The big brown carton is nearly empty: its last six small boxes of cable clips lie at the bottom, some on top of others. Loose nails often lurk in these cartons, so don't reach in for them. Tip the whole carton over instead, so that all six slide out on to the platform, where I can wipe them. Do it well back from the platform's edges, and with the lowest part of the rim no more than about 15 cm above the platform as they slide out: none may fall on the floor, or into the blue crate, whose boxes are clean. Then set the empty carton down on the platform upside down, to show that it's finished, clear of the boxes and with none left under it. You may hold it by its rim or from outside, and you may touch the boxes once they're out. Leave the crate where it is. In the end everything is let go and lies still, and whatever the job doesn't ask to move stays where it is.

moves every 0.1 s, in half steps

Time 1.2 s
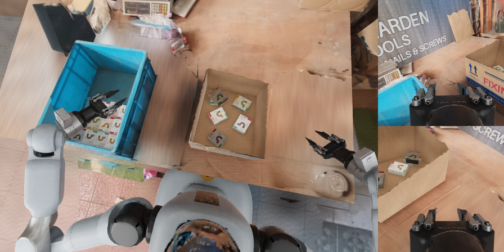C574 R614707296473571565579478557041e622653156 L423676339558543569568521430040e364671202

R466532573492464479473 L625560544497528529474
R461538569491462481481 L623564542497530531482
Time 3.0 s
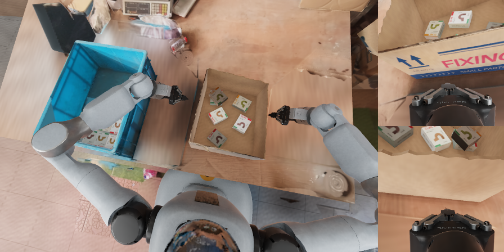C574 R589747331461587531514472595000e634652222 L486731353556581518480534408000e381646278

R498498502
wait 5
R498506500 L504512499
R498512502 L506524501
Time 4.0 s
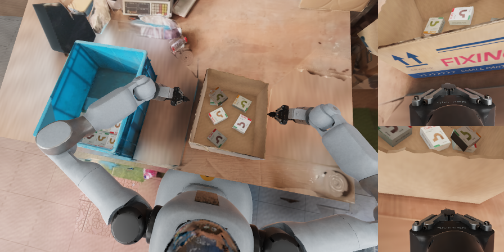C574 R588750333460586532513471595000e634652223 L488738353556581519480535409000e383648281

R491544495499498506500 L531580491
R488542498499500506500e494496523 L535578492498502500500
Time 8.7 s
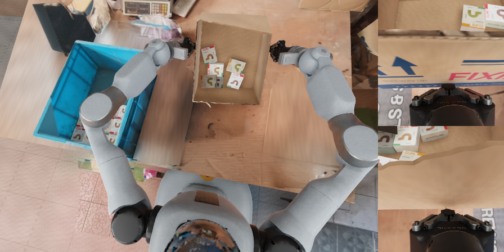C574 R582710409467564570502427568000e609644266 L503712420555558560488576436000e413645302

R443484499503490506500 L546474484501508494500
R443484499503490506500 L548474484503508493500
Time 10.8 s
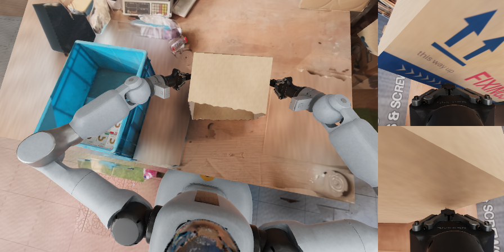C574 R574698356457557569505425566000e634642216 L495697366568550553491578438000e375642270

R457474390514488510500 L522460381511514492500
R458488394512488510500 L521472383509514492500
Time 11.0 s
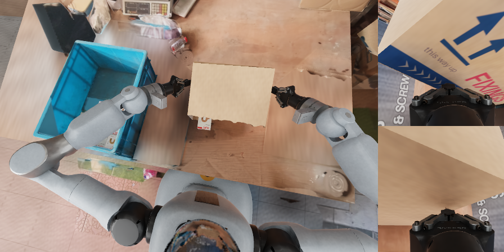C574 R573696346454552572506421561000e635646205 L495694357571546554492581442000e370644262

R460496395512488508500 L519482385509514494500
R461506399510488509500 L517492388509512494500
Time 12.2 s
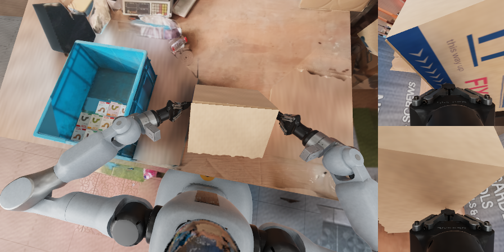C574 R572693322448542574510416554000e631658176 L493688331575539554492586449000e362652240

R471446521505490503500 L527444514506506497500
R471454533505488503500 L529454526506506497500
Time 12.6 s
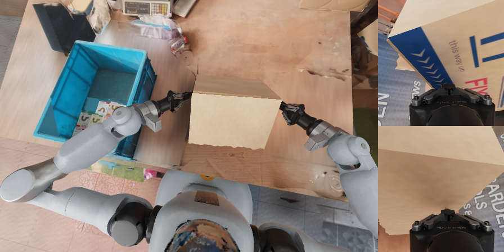C574 R574686331447539575510414551000e634654184 L495682340574537556493587451000e364649248

R473476553512490502500 L538472544513506496500
R469486558514492500500 L539484548515506495500
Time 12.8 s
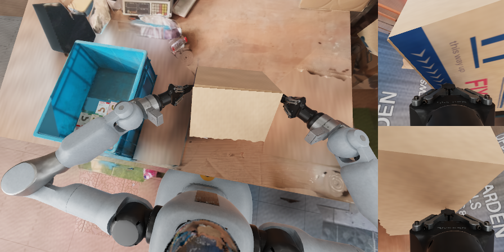C574 R575684338447535577510412546000e635652190 L496680347574533558495590456000e366647252

R470494560518492497500 L543494548518506497500
R465500567522494496500 L544504555522504496500
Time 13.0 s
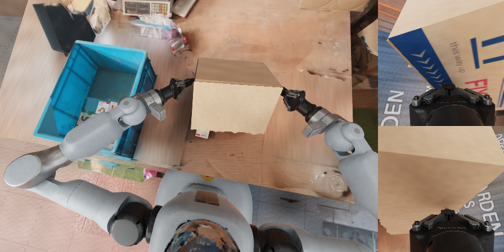C574 R576684346449530581509409540000e635650197 L498680355573528562496593463000e368646258

R464504573523496494500 L548508559524502496500
R461514582527496493500 L552518566528502495500
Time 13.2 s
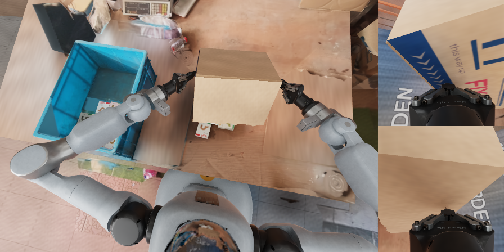C574 R578684355453523585507405530000e636648204 L500681364572521567498596472000e371645265

R460516586531496493500 L555520572532500495500
R458528590529496493500 L558530577532500495500e562528589
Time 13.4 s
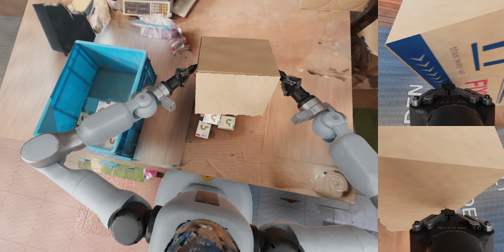C574 R580685366457514589504402518000e635647215 L501684374569511571500599484000e377647273

R457532596529496493500 L562532579534500494500e570540592
R456538599527494493500 L563528583529498493500
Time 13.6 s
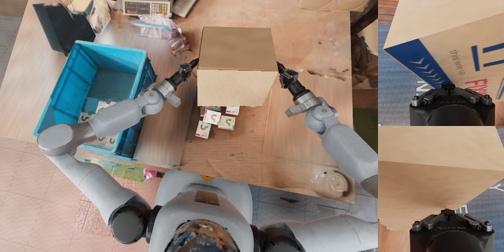C574 R582687376460505591502400507000e632649227 L503688385566502575502600496000e383651281

R454542601524494496500 L567528582527498493500
R454542601518494497500 L571524581521500492500
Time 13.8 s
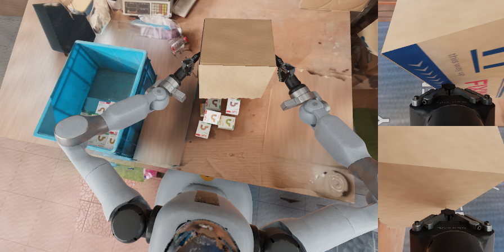C574 R584691387462499593500400498000e628652238 L505692396563494578503600505000e391655288

R451542604514494498500 L573528581515502493500
R448540600506492501500 L572520577509502494500e604518566
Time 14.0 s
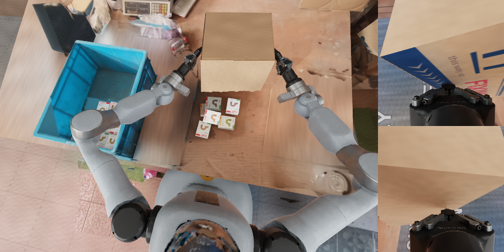C574 R586695398464495593498400494000e623656249 L507696407560490580504600509000e400659295

R445540595500492502500 L574518575503502495500e605508559
R442528567500490502500e435516582 L574508544502508500500
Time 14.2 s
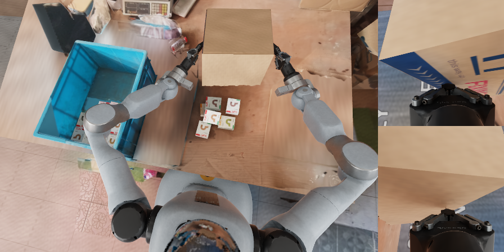C574 R588698407466495594498400494000e617660257 L509699416557490581504599510000e408660299

R434518544500486502500e444504564 L568498519502510498500
R428512518498484500500 L560498494500512498500
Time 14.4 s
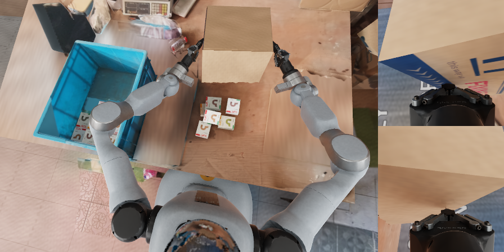C574 R588700411466495594498400494000e613660261 L509700420557490582503599510000e411661301

R430502504498486502500 L563492477499514496500e526494512
R430502496499486504500 L564486469501514496500e520490509
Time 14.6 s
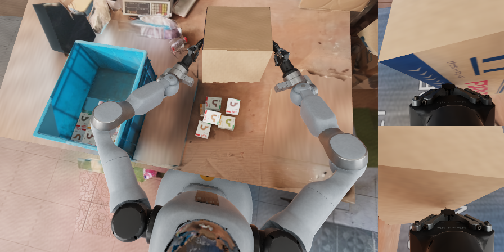C574 R588700412466495594498400494000e613660262 L509701421557490582503599510000e412661301

R428500496499486504500 L562484469502512498500
R428500496498486502500 L562482471501512496500
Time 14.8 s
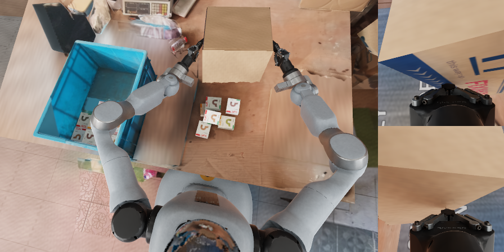C574 R588700412466495594498400494000e613660262 L509701421557490582503599510000e412661302

R428502496498486502500 L562482471501512496500
R428502496500486502500 L562484471501514496500
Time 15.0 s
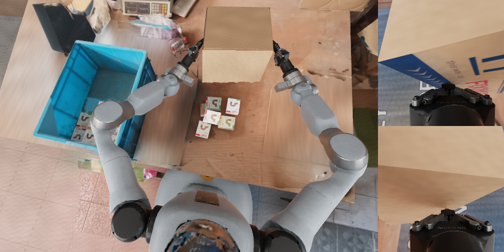C574 R588700412466495594498400494000e613660262 L509701421557490582503599510000e413661302

R428502496499486504500 L562484471501514496500
R428502496498486502500 L562486469500512498500
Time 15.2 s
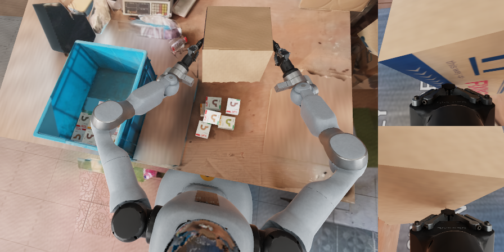C574 R588700412466495594498400494000e613660262 L509701421557490582503599510000e413661302

R428504496498486502500 L562488469500512498500
R428502496498486502500 L562486469501514496500
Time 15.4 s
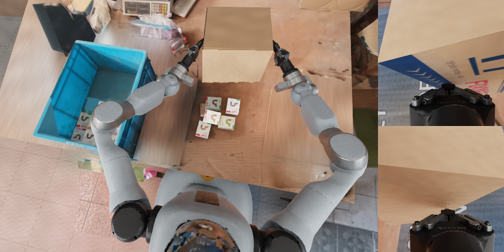C574 R588700412466495594498400494000e613660262 L509701421557490582503599510000e413661302

R428502496498486502500 L562484469501514496500
R428502496498486502500 L562486469499514496500
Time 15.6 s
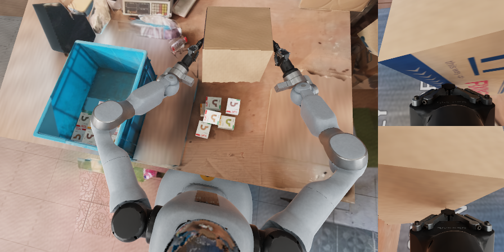C574 R588700412466495594498400494000e613660262 L509700421557489582503599510000e413661302

R428502496498486502500 L562488469500512498500
R428502496499486504500 L562486469500512498500
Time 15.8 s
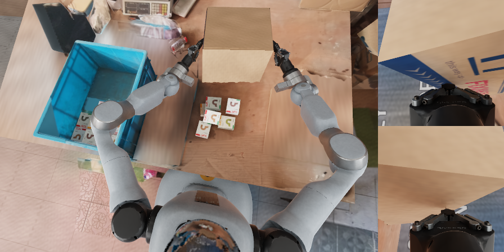C574 R588700412466495594498400494000e613660262 L509701421557490582503599510000e413661302

R428502496499486504500 L562484469501514496500
R428502496498486502500 L562484469501514496500
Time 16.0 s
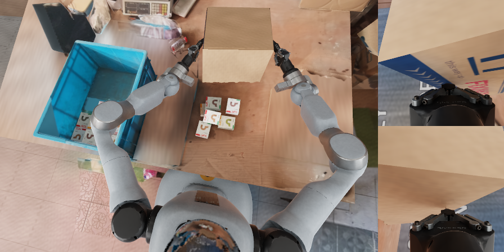C574 R589700412466495594498400494000e613660262 L509700421557490582503599510000e413661302

R428502494500486502500 L562486469501514496500
R426502494500486502500 L560488470500512498500
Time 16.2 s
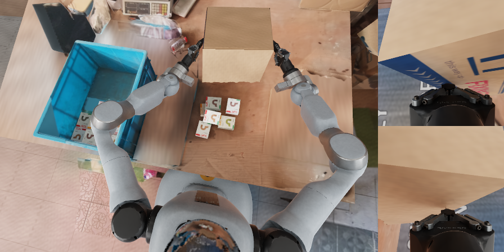C574 R588700412466495594498400494000e613660262 L509700421557489582503599510000e413661302

R428502496498486502500 L562488469500512498500
R428504496498488502500 L562486469499514496500
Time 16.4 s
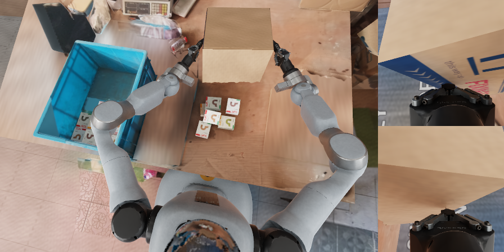C574 R589700412466495594497400494000e613660262 L509701421557490582503599510000e413661302

R428504496498486502500 L562484469501514496500
R426502494499486504500 L560484472501512496500
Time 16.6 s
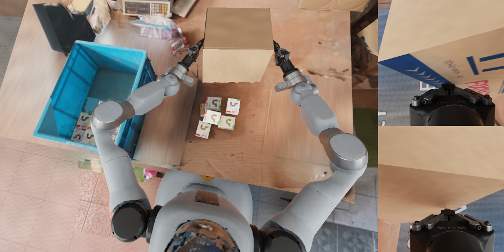C574 R589700412466495594497400494000e613660262 L509701420557490582503599510000e413661302

R426502494499486504500 L560486472501512496500
R426502494499486504500 L560486472500512498500
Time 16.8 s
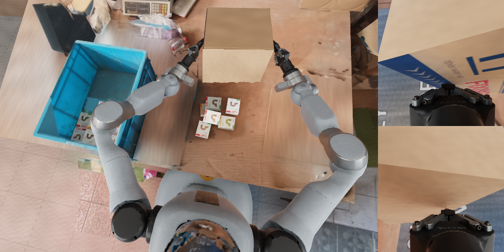C574 R589700412466495594497400494000e613660262 L509701420557490582503599510000e413661302

R426502494499486504500 L560486472500512498500
R426502494499486504500 L560484472501512496500
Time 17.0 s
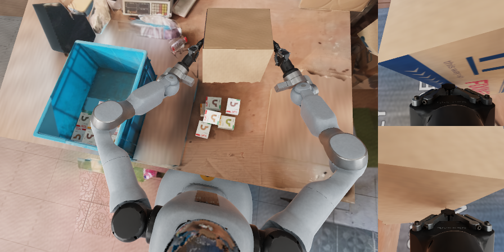C574 R589700412466495594497400494000e613660262 L509701421557490582503599510000e413660302

R426502494499486504500 L560484470501514496500
R426502494499486504500 L560486470501514496500
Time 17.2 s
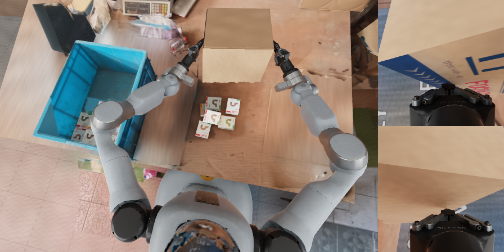C574 R589700412466495594497400494000e613660262 L509701421557490582503599510000e413661302

R426502494499486504500 L560486472499512496500
R426502494499486504500 L560488472500512498500
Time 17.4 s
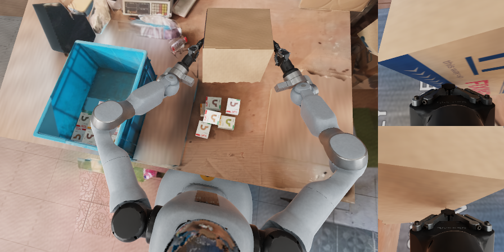C574 R589700412466495594497400494000e613660262 L509701421557490582503599510000e413661302

R426502494499486504500 L560486472502512498500
R428502494499486504500 L562484469501512496500
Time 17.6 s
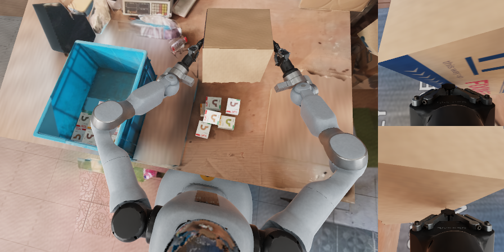C574 R588700412466495594497400494000e613660262 L509701421557490582503599510000e413661302

R428502494499486504500 L562484469501514496500
R428502494499486504500 L562486469499514496500
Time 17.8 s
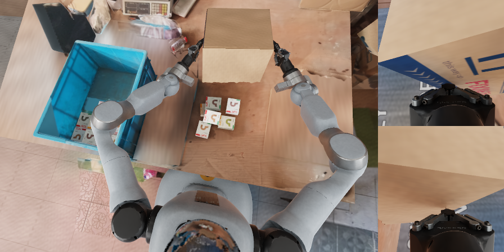C574 R589700412466495594497400494000e613660262 L509701421557490582503599510000e413661302

R428502494499486504500 L562486469499514496500
R426512492498486502500 L559496468501512496500
R425522488498486502500 L559506464501512496500
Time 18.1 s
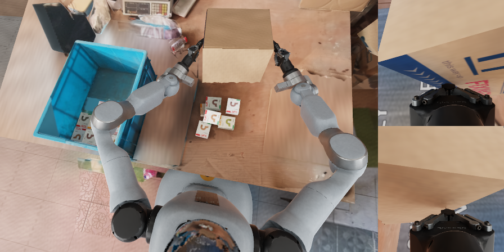C574 R588700411466495594498400493000e613660262 L509701420557489582504599511000e413661302

R426540480498486502500 L559526455499512496500
R425552474498486502500 L558536450499514496500e526502510
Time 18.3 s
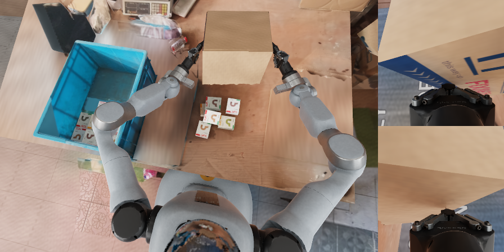C574 R588703410466494594497400493000e613662262 L509705419556489582505599510000e413662302

R429556461496486501500e490496512 L550540437499514496500e520496509
R433552451496486501500e497484507 L543538430500514498500
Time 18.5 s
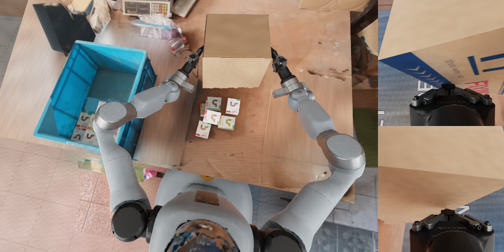C574 R588708406466495594497400493000e613661262 L509709415557488581505599511000e414662302

R437544478484488499500 L540536463486510498500
R447536511472490503500 L544536495473508498500
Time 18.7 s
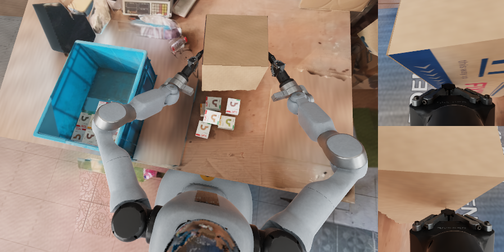C574 R587714405465503594496400502000e613660262 L508716414557495582504600503000e414662302

R454514538472490505500 L552520518471508499500e538472518
R456506552472490505500 L557502535473506498500e552466522
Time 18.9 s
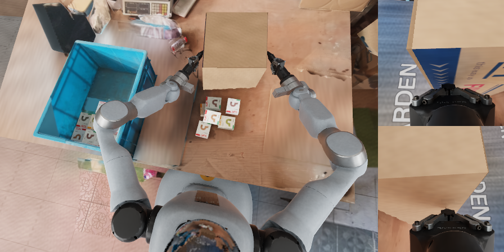C574 R588717410465513593497401513000e611658264 L509719418556504582505600492000e416660303

R455508544468492503500e462472539 L555504527468508501500
R451508533462492504500e464466537 L553514513462510500500
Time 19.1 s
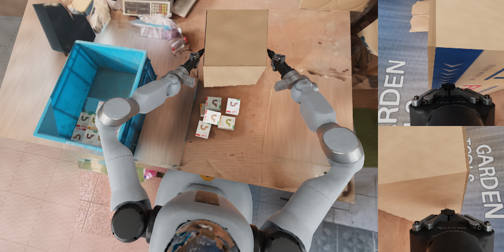C574 R589720414466525591499403526000e608656267 L510723422556517581503598478000e419658304

R446512517464490502500 L549510500465512498500
R449510509470492503500 L550500494471512497500
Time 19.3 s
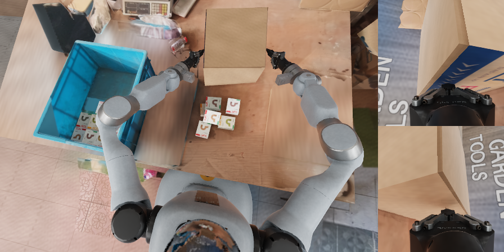C574 R589721415466536587499407538000e606653269 L510725424557527578502594466000e420656305

R448508503480492503500 L549494490481510497500
R445508499489490504500 L546498484488508498500
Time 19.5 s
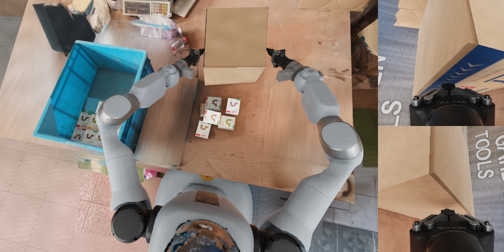C574 R589722416467541585499410543000e605652270 L510726425557531576502592461000e421655305

R445508497493490505500 L545496480493508497500e521486507
R445508497497490505500 L547494480497508496500e519488507
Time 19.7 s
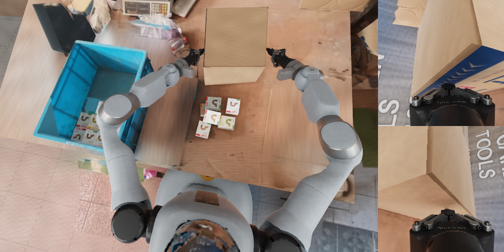C574 R589722416467542585500410544000e605652270 L510726425557532576503591459000e422654305

R444508495499490504500 L545494478500510498500
R444508495499490504500 L545494478499510496500
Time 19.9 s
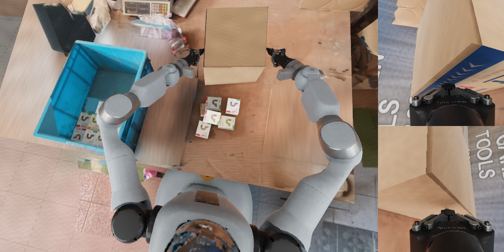C574 R589721416466541585500410544000e605652270 L510726425557532576502591459000e422654305

R444508495498490502500 L547494478499510496500
R444508495496490503500 L547492480499508496500
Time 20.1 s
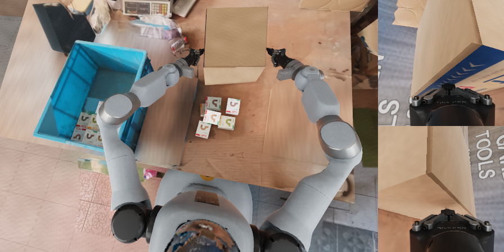C574 R589721416466542585499410544000e605652270 L510726425557532576502591459000e422654305

R444508495497490505500 L545492480499508496500
R444508495499490504500 L545492480499508496500
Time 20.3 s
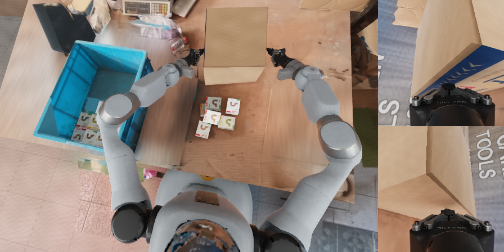C574 R589721416466542584499410544000e605652270 L510726425557532576502591460000e422654305

R444508493499490504500 L545494478499508496500
R444508493499490504500 L545494478499508496500
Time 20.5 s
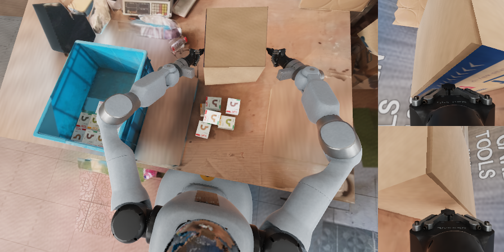C574 R589721416466542585499410544000e605652270 L510726425557532576502591460000e422654305

R444508493499490504500 L545492480497508496500
R444508493497490505500 L547492478497508496500
